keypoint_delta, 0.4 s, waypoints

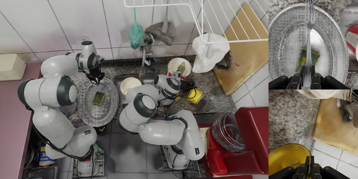R 441 1069 605, 88 46 10, 42 -86 30, 6. L -295 1067 659, 0 98 -19, 99 2 11, 17. Camera 1358, -1 87 48, 100 1 0

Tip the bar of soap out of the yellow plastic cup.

R499500494497499522495514486 L500500500484500498517500502
